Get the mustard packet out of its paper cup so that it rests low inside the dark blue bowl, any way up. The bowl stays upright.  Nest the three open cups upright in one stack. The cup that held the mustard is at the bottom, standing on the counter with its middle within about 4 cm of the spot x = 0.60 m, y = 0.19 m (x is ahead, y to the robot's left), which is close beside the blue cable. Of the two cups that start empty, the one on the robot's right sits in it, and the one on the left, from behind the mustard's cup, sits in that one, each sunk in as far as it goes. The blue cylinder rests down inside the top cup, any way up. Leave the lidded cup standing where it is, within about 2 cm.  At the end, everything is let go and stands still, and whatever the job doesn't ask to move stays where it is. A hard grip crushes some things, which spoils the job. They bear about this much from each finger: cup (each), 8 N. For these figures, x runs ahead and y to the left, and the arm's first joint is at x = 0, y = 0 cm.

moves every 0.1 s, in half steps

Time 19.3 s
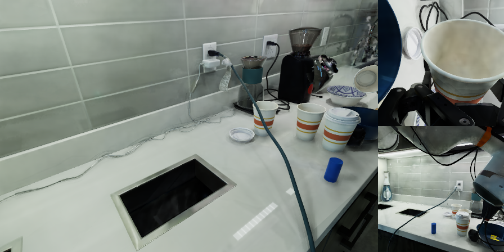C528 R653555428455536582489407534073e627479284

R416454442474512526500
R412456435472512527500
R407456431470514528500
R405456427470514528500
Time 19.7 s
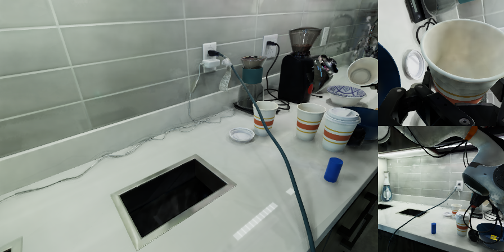C528 R642550423454539580502411545073e623472278

R407458426472514527500
R405462423471514530500
R405468420470514531500
R416474425472512527500
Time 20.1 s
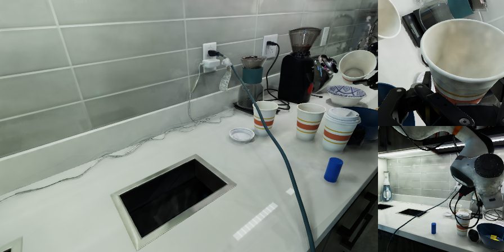C528 R630545416452542577517418555073e618465271

R415480424470514528500
R413484422468514532500
R425488429472514527500
R422492428470514528500
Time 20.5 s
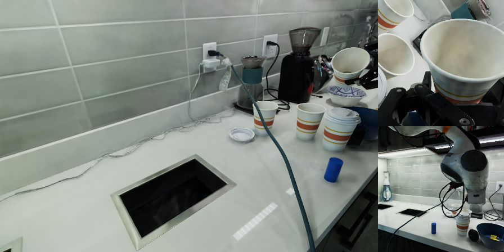C528 R619544410449544574531429563073e615461265

R420494425469514529500
R431496432474512526500
R428498430472514527500
R423500426470516531500
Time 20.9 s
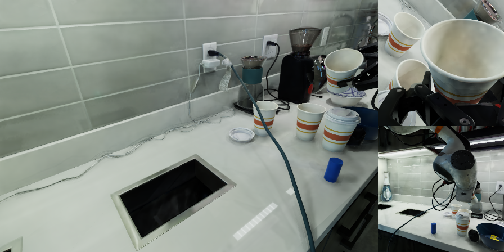C528 R609544403446546571543443570073e613458260

R435500434474514526500
R429500431472514527500
R425500429471516530500
R436498436475514525500
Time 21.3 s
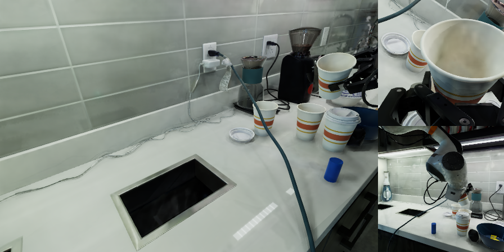C528 R600546397443548567552458574073e611456256

R431498432475514528500
R428498430472516531500
R437498438475516528500
R432506436475516528500
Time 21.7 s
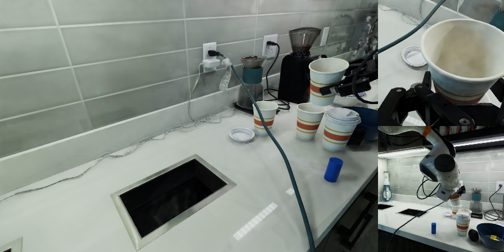C528 R591548390440548564560474576073e609455252

R427514437475516528500
R429518439475516528500
R429534443477516524500
R432544448481514522500
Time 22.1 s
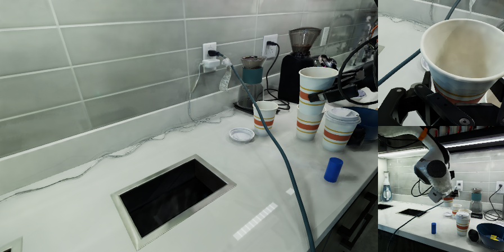C528 R581552385437547561565490575073e608454250

R431554451483514518500
R450544461487512513500
R457556473491508508500
R464564480495506503500
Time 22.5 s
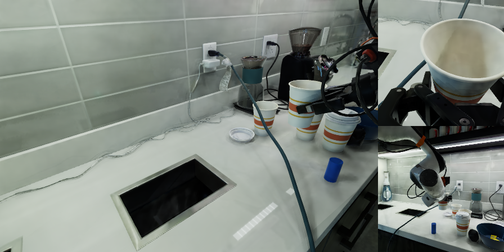C528 R573559380436546561568499573073e606455252

R467570485497506502500
R468570487
R475552490
R479540492
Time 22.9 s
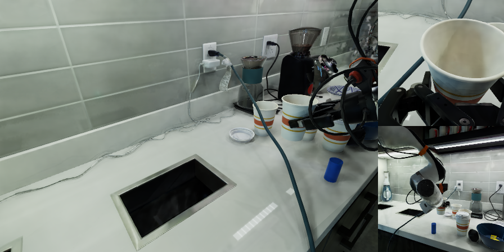C528 R569568379436547560569501573073e606456257

R481530496
R482526497
R483524499
R483522499
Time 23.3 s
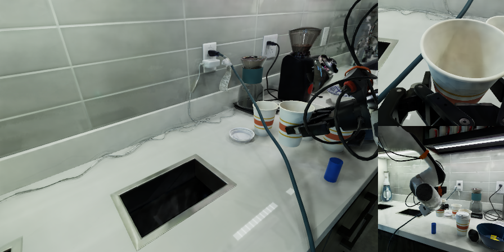C528 R567573378436547561569501573073e605458259

R484520501
R484518501
R484518501
R485514502
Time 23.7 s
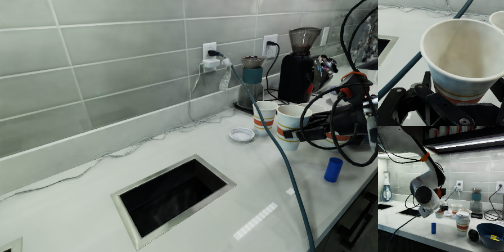C528 R566575378436547561569501572073e605458261

R488508503
R489502502
R492500503
R491498501
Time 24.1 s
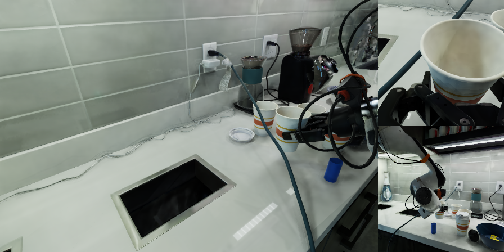C528 R566576378436547561569501572073e605459262

R491498501
R493500500
R496500500
R500502500
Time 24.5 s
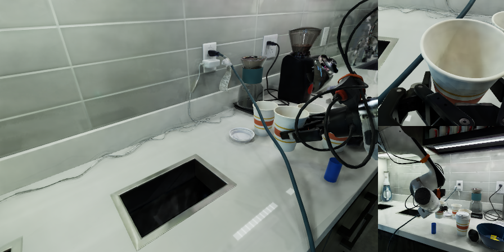C528 R564576378436546561570501572073e604459262

hold
hold
hold
hold
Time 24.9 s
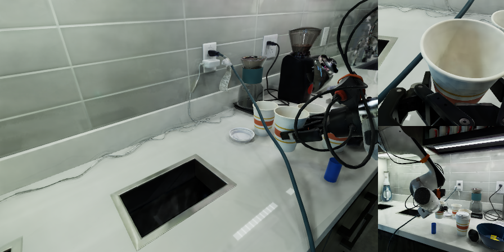C528 R565576378437547562570501571073e604459262

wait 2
R497522499
R494546499
R494562499
R493572500
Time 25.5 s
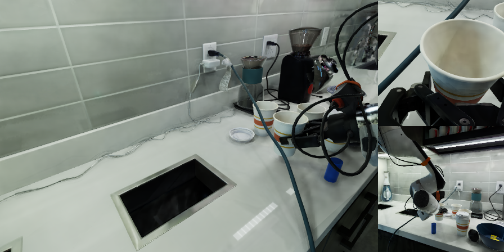C528 R565581377438548562571500571073e604460265

R493562504
R493548507
R495526508
R495510508
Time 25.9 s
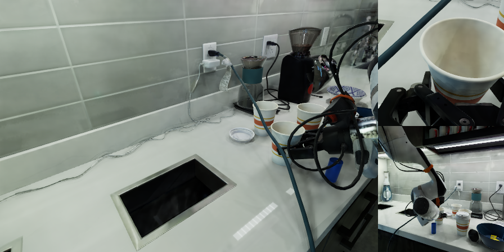C528 R564589378438549561570500571073e604463270

R499502506
hold
R498502501502498503512
R498502501502498503512
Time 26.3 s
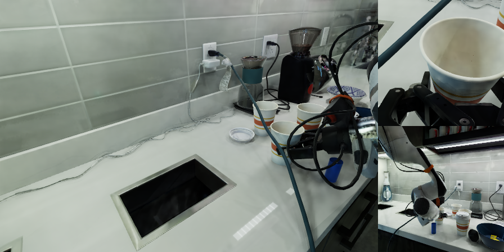C528 R564589378437548561570500571079e604464270

R501502502502498503510
hold
R504498502
R503496501
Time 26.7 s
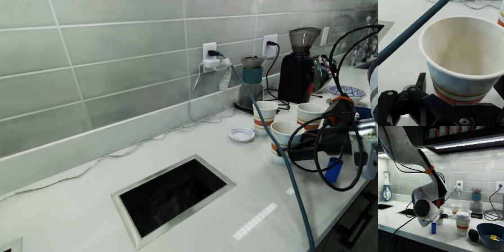C528 R564589378437547562570500572085e604464271

hold
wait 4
R509496485
R520494471
R533486458
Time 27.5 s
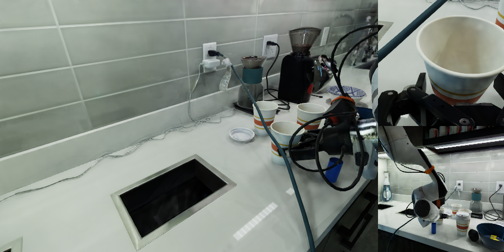C528 R565589378437547562570500571085e605464271

R540480444
R554446440494500494500
R565414438488498489500
R562382459477500479500
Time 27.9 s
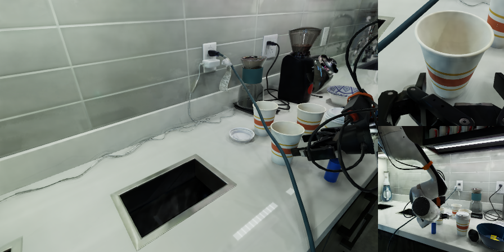C528 R573585373437550560569500572085e606460264

R558362476469502470500
R550370509466504465500
R543390535465506463500
R537426562468506464500
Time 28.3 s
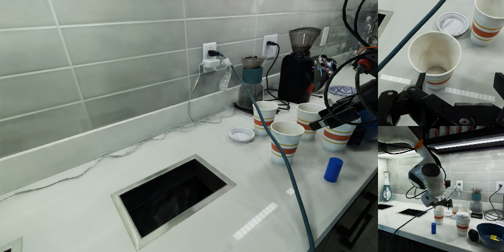C528 R581567375447569549567500574085e606454251

R535458582470508467500
R532482589473508472500
R534494599474508474500
R533498605475506475500
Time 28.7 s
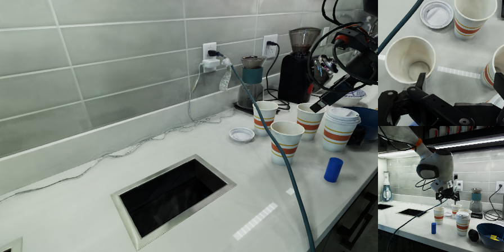C528 R586561385460583539568499573085e606456255

R529498607475506478500
R532502607475506478468
R532508600475504478468
R530512592478504481470
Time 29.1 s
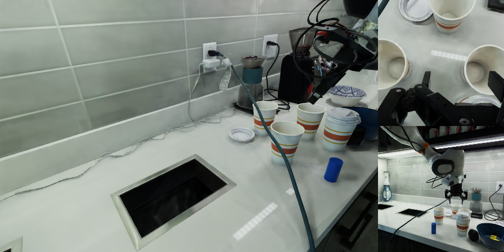C528 R592561397470591529569500572069e606461266

R525512581482504483479
R520516565486504485488
R516518552488502489500
R512518542489502490500
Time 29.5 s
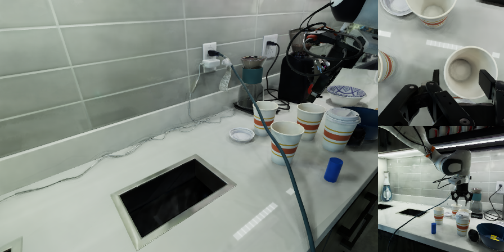C528 R596563404476594523569500572052e606467275

R510514534492502491500
R507512531493502493500
R505510527493502493500
R506508525494502494500
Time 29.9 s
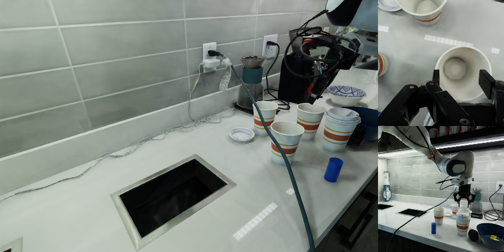C528 R598566407478596520569501572052e606470279

R505508523496504493500
R503506520496504493500
R500502514497502495500
R496498512
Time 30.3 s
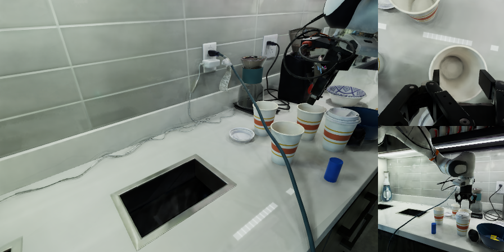C528 R599567408480596518569501572052e606472281

R495496510
R496496509
R495498508
R495498508
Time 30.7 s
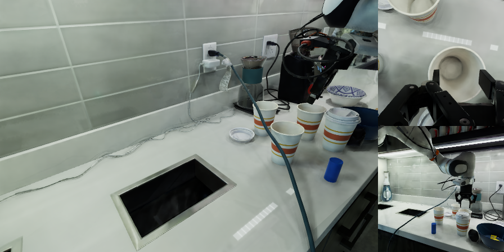C528 R599567409481596518569500572052e605472281

R496500505
R498500504
hold
hold
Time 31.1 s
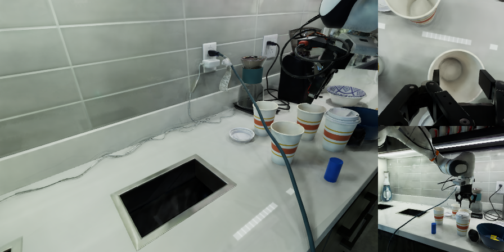C528 R598567410481597518570500572052e605473282

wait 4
R499516498
R500530500
R500546500
R500556500
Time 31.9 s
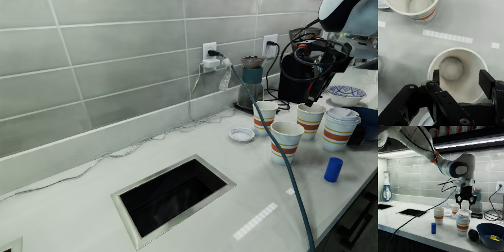C528 R599570409482597516570501572052e605474283

R499556503
R499554503
R497548502
R496544500506500501500
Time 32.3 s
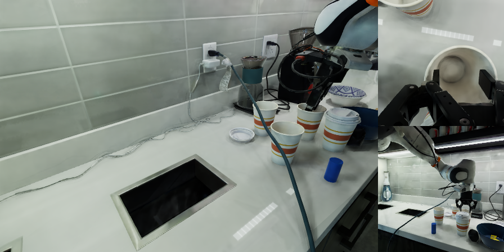C528 R599578410483597516570501571052e604477285

R493540497507498503500
R492540495505498504500
R493538493
R492538491
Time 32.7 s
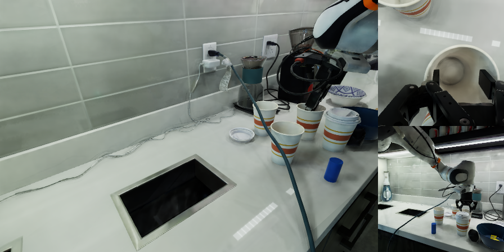C528 R599579410483597517570500571052e604477286

R492538491
R494538490
R494516494
R492496498
R489474502
R485452507
R484418508
R482392504
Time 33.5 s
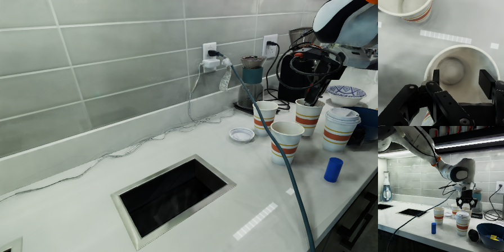C528 R598573412482597517570500572052e604476285

R467372481
R455366458
R434378428
R422392405
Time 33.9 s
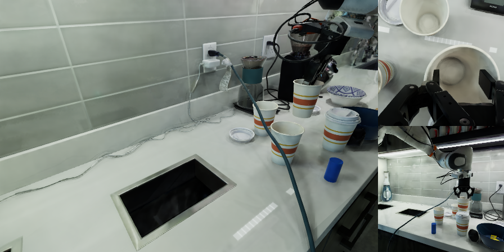C528 R591554410481597518570500572052e603471279

R421426393
R427456387
R434476390
R458492413
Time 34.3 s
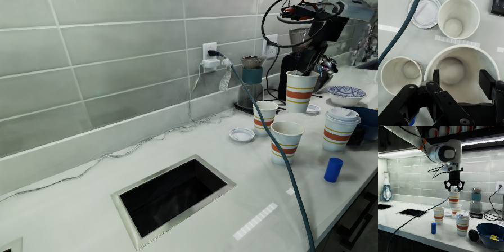C528 R580546398481597516570501572052e601463269

R456496419
R455498424
R451498425
R453496428507502500500
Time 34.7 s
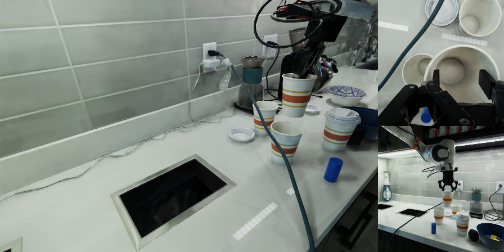C528 R573546390482597515570502572052e600459263

R467494443507500500500
R475494449507500500500
R480496456
R482498460
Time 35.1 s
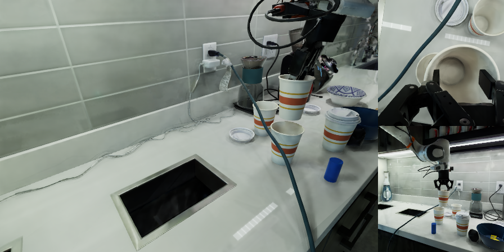C528 R569545384482597516570501572052e600457258

R481498462
R483498466
R483498468
R484498470
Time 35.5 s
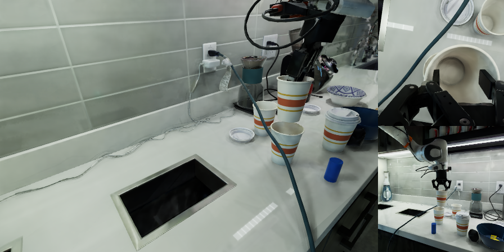C528 R566545382482597516570501572052e600456256

R484498470
R487498472
R491498478
R496498482
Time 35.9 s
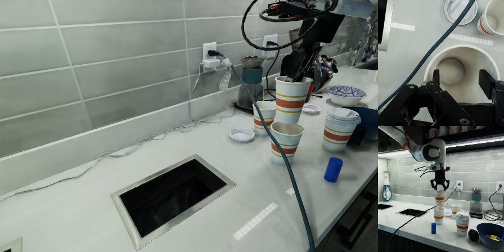C528 R565545380482597516570501572052e600456254

R497498483
R498498485
R498500485
R498500485
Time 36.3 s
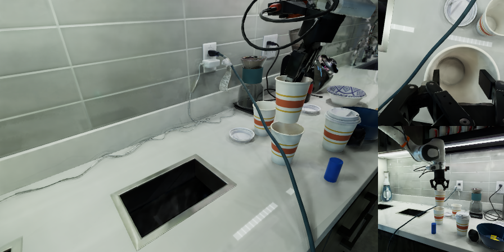C528 R564544379482597518570500572052e601455253

R499500487
R502502492
R503502498
R504502502
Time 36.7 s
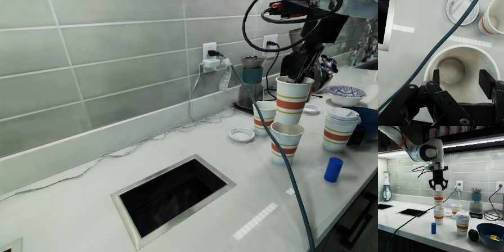C528 R564544377481597519570500572052e601454251

R503502505
R501500506
R499500506
R498500504
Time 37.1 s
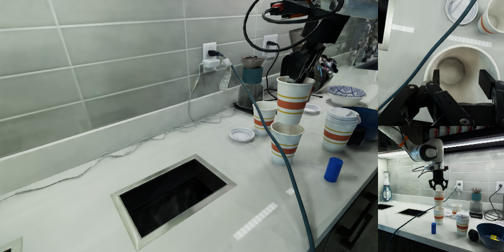C528 R564544377481596519570500572052e601454251

R498500504
R499500506
R499500506
R499500506
R499500506
R499500506
R499500506
R499500506
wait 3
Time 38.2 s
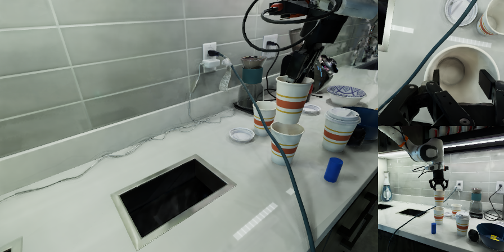C528 R564544378481596519570500572052e601455251

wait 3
R500500496
R502520496502500499500
R504538495506500499500
R504564495
